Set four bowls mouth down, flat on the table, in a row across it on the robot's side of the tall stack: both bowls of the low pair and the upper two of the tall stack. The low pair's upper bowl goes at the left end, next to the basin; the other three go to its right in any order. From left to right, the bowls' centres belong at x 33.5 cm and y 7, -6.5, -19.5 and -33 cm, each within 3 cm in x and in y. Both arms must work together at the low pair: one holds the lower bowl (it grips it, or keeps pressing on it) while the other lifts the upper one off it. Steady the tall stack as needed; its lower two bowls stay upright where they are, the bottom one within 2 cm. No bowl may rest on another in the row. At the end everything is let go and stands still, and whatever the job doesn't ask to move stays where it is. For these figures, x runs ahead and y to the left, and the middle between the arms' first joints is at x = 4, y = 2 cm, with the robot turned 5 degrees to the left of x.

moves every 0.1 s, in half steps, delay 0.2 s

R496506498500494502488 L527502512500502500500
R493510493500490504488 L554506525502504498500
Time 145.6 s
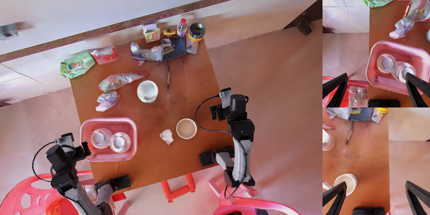C586 R566789278486588546596500529098 L397789226483588545595502531098

R489512491499484506494 L573508533
R489502493503486506500 L548504522
R485504491505484509490 L546500522506496497495
R481510484507482511490 L554502527506498497495
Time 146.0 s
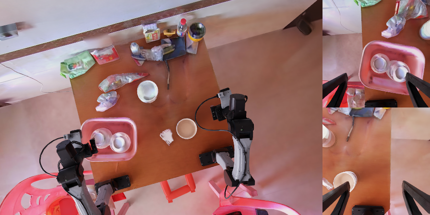C586 R565792277484589542594501533087 L406791230487588545597501525098

R478516478507478513495 L571504534509504495500
R480504482507482511500 L548502524506500497500
R476508480507480511490 L548506524505498494493
R472516479507480511490 L555506531505502494493
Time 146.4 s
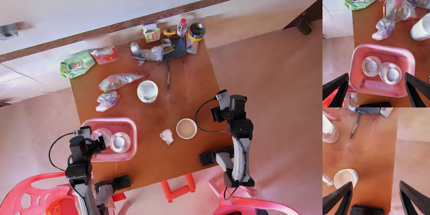C586 R563796275478589540592505540078 L416792235491587548598499520094

R468528471507476513495 L573512539507506493500
R474514480507482511500 L548512528505502494500
R472514477507482511491 L550512527503500494492
R468520479507480513491 L557510531505502494492
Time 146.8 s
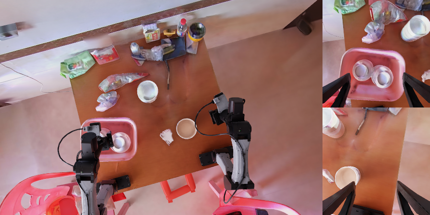C586 R561802272472588538588508547068 L426793239496586551599496515087

R464530471505478512495 L575512539505508494500
R468516479505480510500 L550510527502502496500
R466516479507480511491 L550510529505502494491
R464522479507480513491 L559508535507504495491
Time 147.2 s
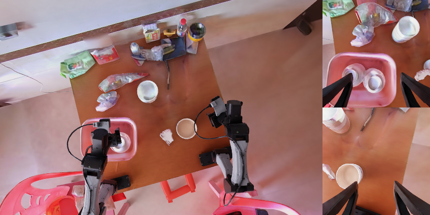C586 R558808269466587535584511553060 L436795244500585552599494509080

R460532470505478512500 L575512539507510493500
R468518479505482510500 L552514527503506494500
R468518479505482510491 L552512527505506494491
R466522481507482513491 L562510530507508493491
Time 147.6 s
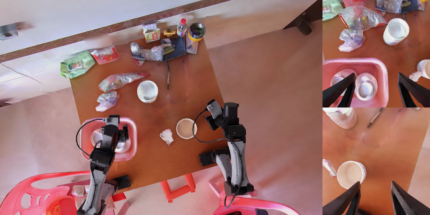C586 R554814266461586532579514560051 L446797249506584554600491504072

R462532475505478512500 L579518537505512492500
R470518479505482510500 L554518525501508494500
R468520481505482510500 L556518525503510492490
R465524483507480513500 L565508532507512491490
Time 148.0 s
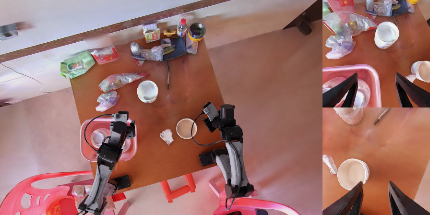C586 R551820263456585529574516565043 L456799254511582556599489497063

R462534477503478514500 L583518534505516490500
R470520479503482512500 L562518524501512492500
R469518483505482512500 L562512526503514490489
R465522485507478515500 L570504530509516487489
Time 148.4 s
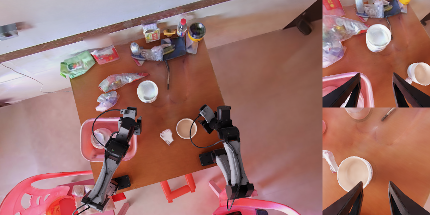C586 R547827260451583526568518571043 L465802259516581557599487490054

R463530483505476514500 L581510533509520487495
R469520483503480512500 L566510522505516490500
R471516487503482510500 L557512519503514492500
R474514494501484510500 L551504519505512492500
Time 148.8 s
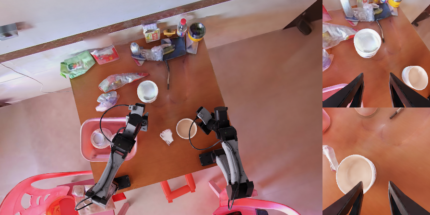C586 R544833258446581522562520576043 L474805264524578559597483483043

R476516494499486510500 L550502521505512492500
R478514494499488510500 L547498518505512492500
R478510494501490508500 L543490518507512493500
R480508494501490508500 L539482515509510493500
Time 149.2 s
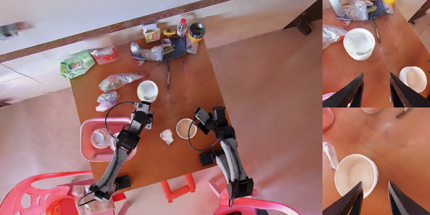C586 R542836257443580520557521579043 L480810267527578557596481479043

R482506494499490508500 L537478515509510493500
R482506494499492508500 L535478515509508493500
R482506494501492508500 L535480517509508493500
R482504494501492508500 L535480517509508493500
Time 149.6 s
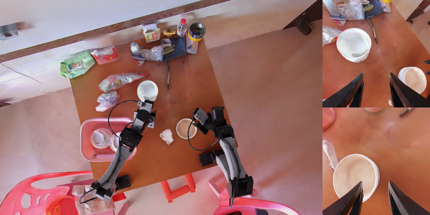C586 R540838257442579518555522581043 L483812268529577556595481477043

R486502495499492508500 L531476515509508493500
R486498495499492506500 L525474512507508495500
R488496495501494506500 L523472510507506495500
R488494497501494506500 L521474508507506495500
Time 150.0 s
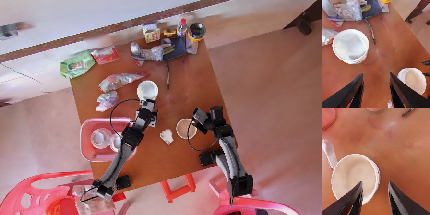C586 R540840257441579517553522582043 L485813269531577556595480475043

R488494497501496506500 L520478506507506495500
R488494497501496506500 L518478506507506495500
R490494497501496506500 L516480505504504496500
R494496495 L512484505
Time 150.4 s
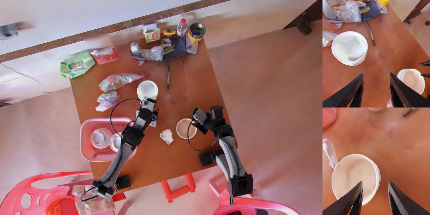C586 R539840257440579517552522582043 L486811270532576557594480474043

R496496498 L506494503
hold
L498504500
hold
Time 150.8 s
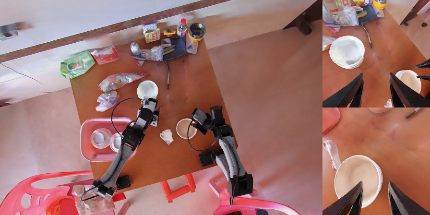C586 R538839256438577516551524583043 L488809271534574558594479472043

hold
hold
R491512505
R483526511
R483536507
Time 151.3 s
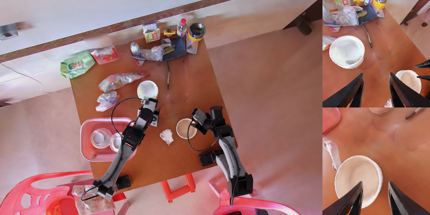C586 R538839257438577516550523583043 L488809271534574558594479472043

R492544503490504497500
R498544500488506495500
R500542500490506495500
R504538500492506495500
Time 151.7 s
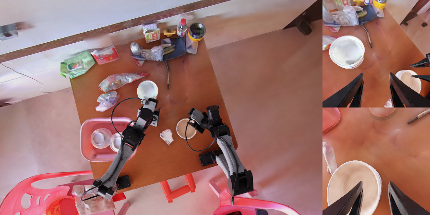C586 R534843258436575517548521585043 L488809271534574558594479472043

R506536501492506495500
R506528499493506493500
R506520499493506493500
R506514501492506495500
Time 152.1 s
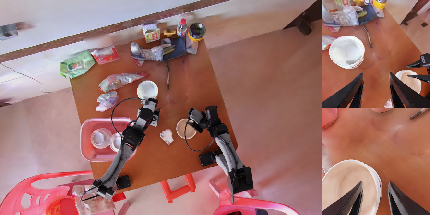C586 R534847258436575517548522585043 L488809271534574558594479472043

R508512503494506495500
R508512503494506495495
R508512503494506495495
R506510503494504495492
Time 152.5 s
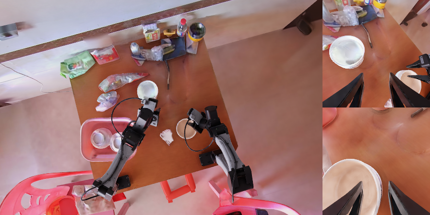C586 R534848258437576516548522585042 L488809271534574558594479472043

R504506502496504498492
R504502502500502498492
R502498502500500500492
R500498502500500500492
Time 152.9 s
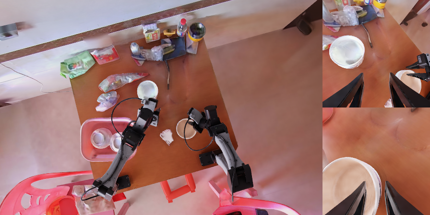C586 R534849258438577516550523583031 L488809271534574558594479472043

R500498500500500500492
R500498500500500500492
R500498500500500500492
R500498502502500500492
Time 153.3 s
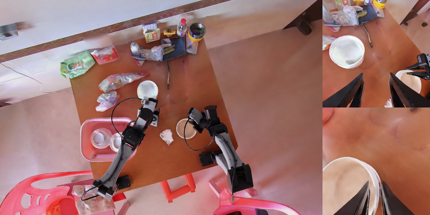C586 R534849258439577516551523583019 L488809271534574558594479472043

R500498500500500500493
R500498500500500500495
R500498502502500500495
R500498502502500500495
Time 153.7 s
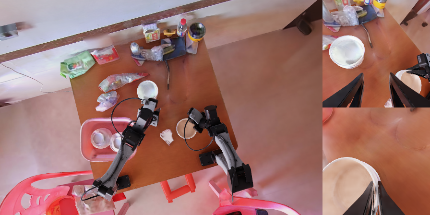C586 R534849258438577516551523583008 L488809271534574558594479472043

R500498502500500500495
R500498502500500500495
R503496516502500500506
R505494533
R511494559
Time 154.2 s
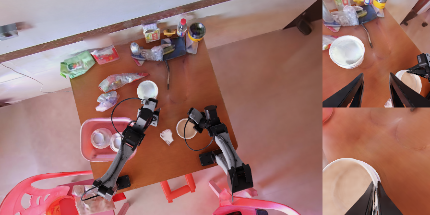C586 R534849258438577516551524583006 L488809271534574558594479472043

R517490582
R514490568506496499500
R514490570508496501500
R513490575506494501500
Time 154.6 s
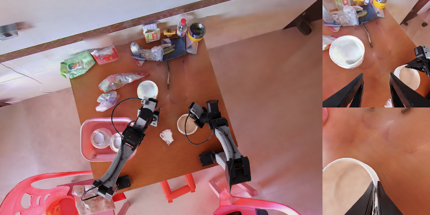C586 R536850266439578515552526581006 L488809271534574558594479472043

R513490577506496503500
R513490581508496501500
R515490584508496503500
R512490573506496503500
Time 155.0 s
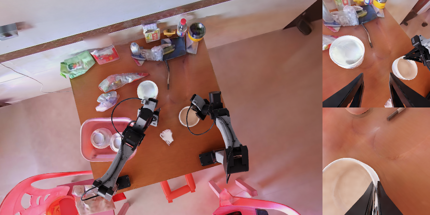C586 R539850276439578514552525582006 L488809271534574558594479472043

R512492569506496503500
R510492565506496503500
R508494563506498503500
R509494555506498503500
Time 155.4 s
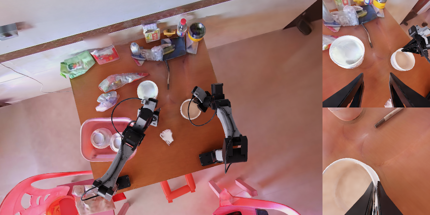C586 R541849287439578514551525582006 L488809271534574558594479472043

R507494535506498503500
R504494522506498503500
R503494516506498503533
R503496516506498503533
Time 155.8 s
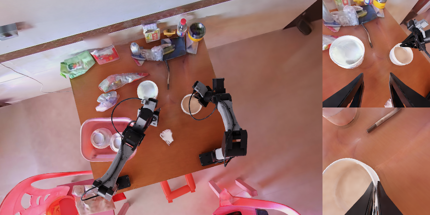C586 R542849292439578514551525582006 L488809271534574558594479472043

R501496516504498502517
R499496514
R499496510
R498498504
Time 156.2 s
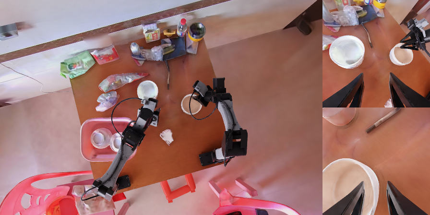C586 R542849294439578515551524582038 L488809271534574558594479472043

R495464510
R493432513
R512420501515498511505
R532426483528496519505
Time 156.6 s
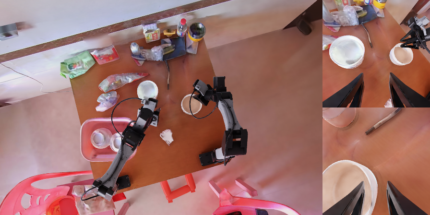C586 R542847295439578514551525582038 L488809271534574558594479472043

R548450452532494525521
R546474430534490527519
R533494427528488525509
R519508421528486525519
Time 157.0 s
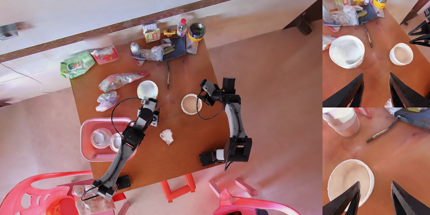C586 R549837294433570524550519584056 L488809271534574557594479472043

R509512424532486523519
R503514426528488523509
R495506443522490518500
R486508459521492514519
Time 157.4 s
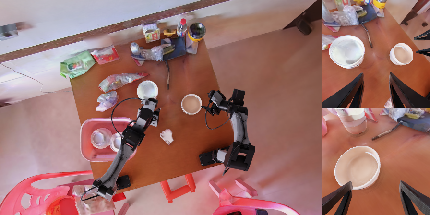C586 R556840283424558531546513588079 L488809271534575557594479472043

R481512468519492512519
R479516466511494513509
R481516468507496513500
R485516471505498510500
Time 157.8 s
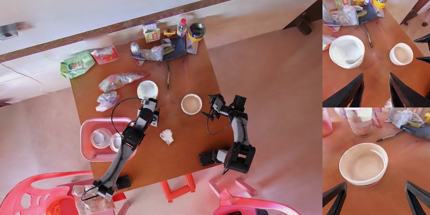C586 R555843279420549534542505591097 L488809271534575557594479472043

R485518471501498510500
R485520471499498510500
R484520473499498510500
R486522473497498510500
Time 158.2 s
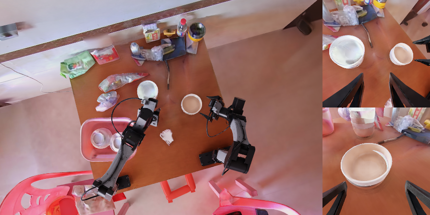C586 R554845278418544536541501591097 L488809271534575557594479472043

R488518473493500509500
R490514475491500507500
R492512477491500505500
R492512479491500505500
